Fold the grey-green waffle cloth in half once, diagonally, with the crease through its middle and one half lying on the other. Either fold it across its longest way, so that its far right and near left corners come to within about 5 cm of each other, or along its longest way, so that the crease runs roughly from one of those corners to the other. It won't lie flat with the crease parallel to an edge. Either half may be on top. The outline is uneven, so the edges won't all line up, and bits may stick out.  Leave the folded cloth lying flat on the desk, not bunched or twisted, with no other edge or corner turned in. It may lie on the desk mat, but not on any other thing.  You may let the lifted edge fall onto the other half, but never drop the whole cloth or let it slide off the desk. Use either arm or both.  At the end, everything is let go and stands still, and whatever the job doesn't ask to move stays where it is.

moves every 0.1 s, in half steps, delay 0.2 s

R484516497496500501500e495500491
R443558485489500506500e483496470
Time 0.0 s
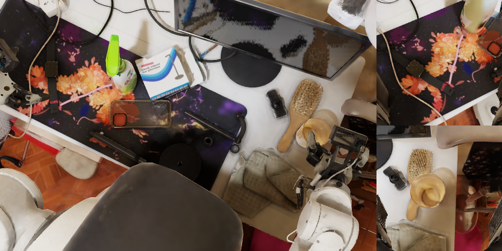C581 R587769287531556577593499464121e542765171 L412768327564559549562498421120e372731216

R384610461480500514500e465488438
R333642433473498520500e452478415
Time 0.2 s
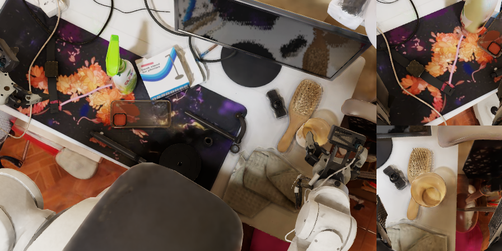C581 R583773286531558575593499463121e540764168 L412768327564559549562498421120e372731216

R300642407470498524500e446468405
R291622387470498524500e448458404
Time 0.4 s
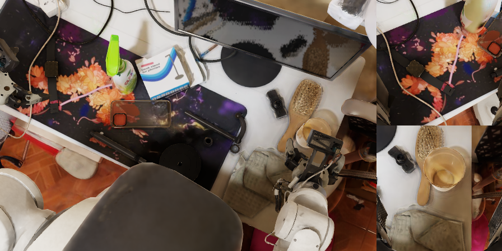C581 R572783282529564571593501462121e537763163 L412768327564559549562498421120e372731216

R303590385474498522500e453452413
R339558397480500520500e462456431
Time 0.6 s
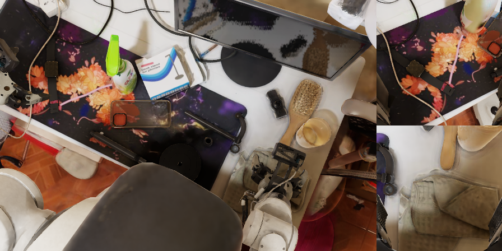C581 R553797272524573564592504461121e532760154 L412768327564559549562498421120e372731216

R396528431488500513500e477468455
R456510467496498506500e491484480
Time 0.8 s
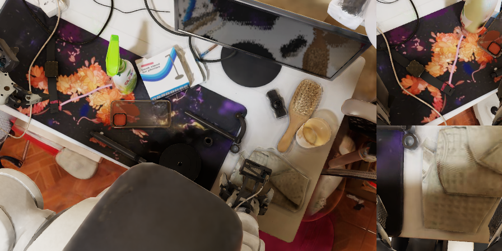C581 R531806259517581556591508460121e527755145 L412768327564559549562498421120e372731216

R488502491
R499502496
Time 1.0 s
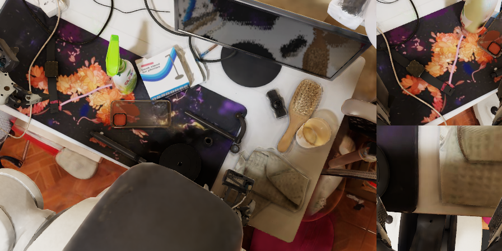C581 R526807256516582555591510460121e525753143 L412768327564559549562498421120e372731216

hold
hold
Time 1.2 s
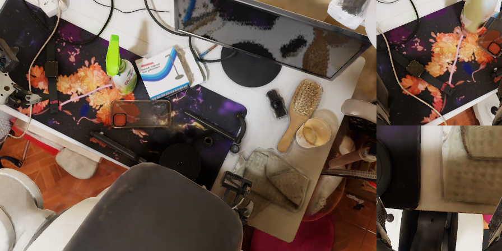C581 R525807255515582555591510460121e525752142 L412768327564559549562498421120e372731216

R501512496497498499460
R500524494497496499460
R500530494500496500460
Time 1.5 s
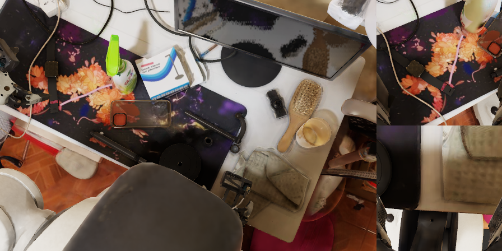C581 R525808255515582555591510461108e525752142 L412768327564559549562498421120e372731216

R502530493500496500460
R500530489498496501460
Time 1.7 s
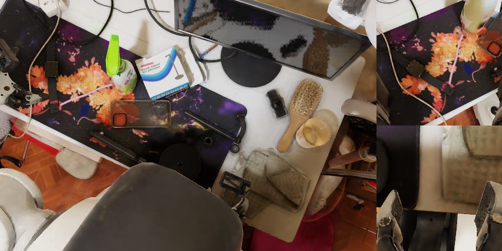C581 R525810255514582555592510462083e526752142 L412768327564559549562498421120e372731216

R501524491498498501468
R502520493497498499484
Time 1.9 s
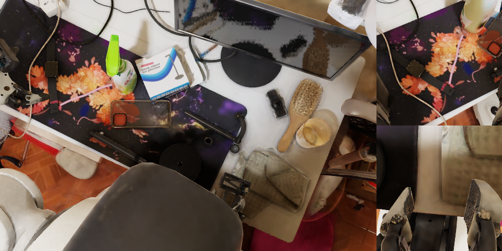C581 R525812255513582556592510463054e526752141 L412768327564559549562498421120e372731216

R500514494497498499495
R501512496
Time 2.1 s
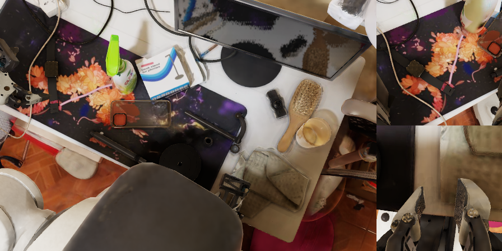C581 R525814254513582556593510464033e527752141 L412768327564559549562498421120e372731216

R499512498500498500500
R501516497
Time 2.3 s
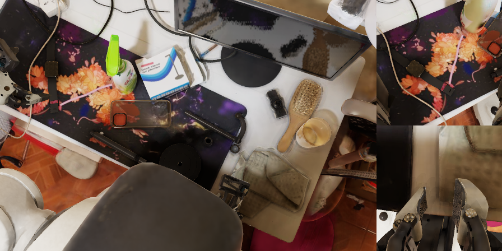C581 R525815254513582555593510464030e527752141 L412768327564559549562498421120e372731216

R501516496500498500500
R501512497
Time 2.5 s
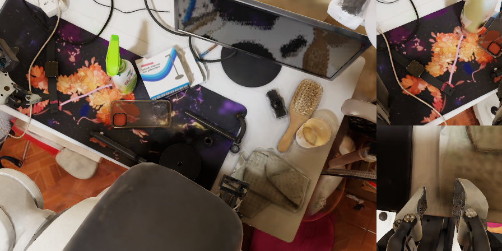C581 R525817254512582556593510465030e527752141 L412768327564559549562498421120e372731216

R502508495
R502508493
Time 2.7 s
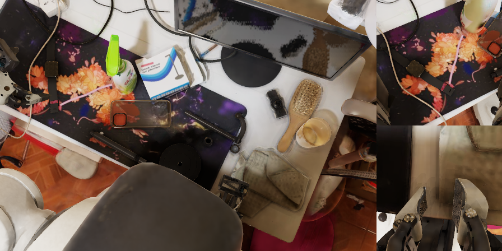C581 R525817254512582556593510465030e527752141 L412768327564559549562498421120e372731216

R500508494
R500508494
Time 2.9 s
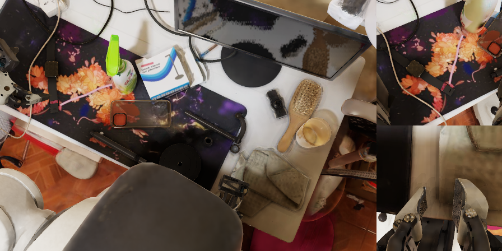C581 R525817254512582557593510466030e527752141 L412768327564559549562498421120e372731216

R500508494
R500508494
R500508494
R500508494
R500508494
R500508494
R500508494
R500508494
R500508494
R500508494497498499471
R500508494497498499471
R498508494496500501484
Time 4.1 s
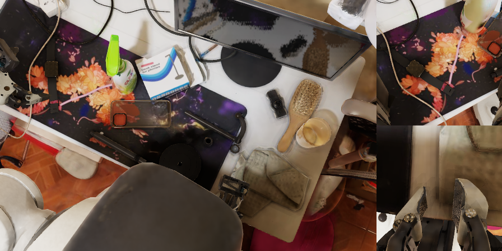C581 R525817254512582557593510466017e527752141 L412768327564559549562498421120e372731216

R500506494498500501492
R501506496498500501492
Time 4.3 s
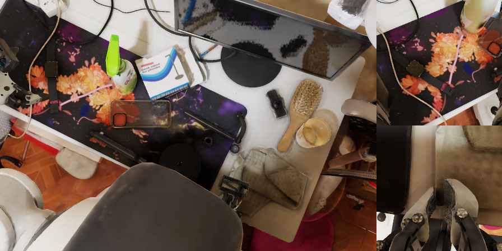C581 R525818254512582556594510466009e527752141 L412768327564559549562498421120e372731216

R501506496498500501493
R501506496
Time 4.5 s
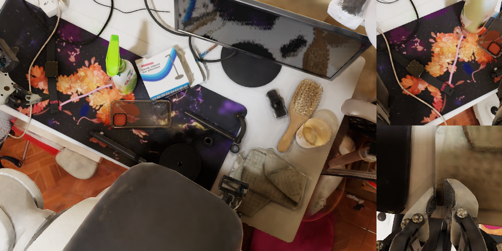C581 R525818254512582556594510466009e527752141 L412768327564559549562498421120e372731216

R501506496
R501504496
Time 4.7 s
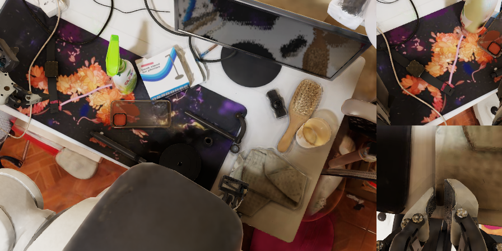C581 R525818254512582556593510466009e527752141 L412768327564559549562498421120e372731216

R501504496
R501504496
R501504496
R501504496
R501504496
R499504496
R499504496
R501504497
R501504496
R499504496
R496492495494500513493
R492482495489502528493
R496470499490502531493
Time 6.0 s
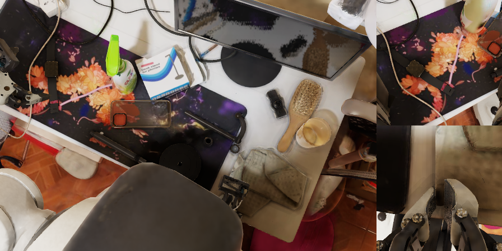C581 R525818253510583555593512466009e528752141 L412768327564559549562498421120e372731216

R500462506492502531493
R506456511494502530493
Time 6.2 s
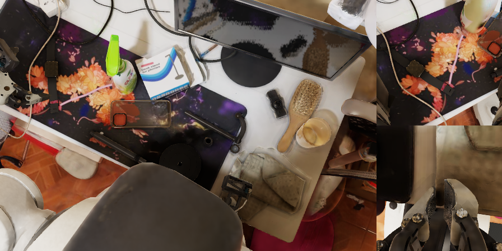C581 R523817251500587550591521465009e528752141 L412768327564559549562498421120e372731216

R509452514494502530493
R514450514494502530493
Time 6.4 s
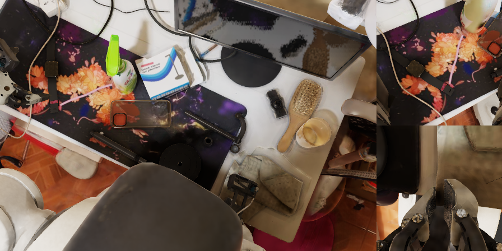C581 R522813250486588545587533463009e529754143 L412768327564559549562498421120e372731216

R517450517496502529493
R526448518495502527493
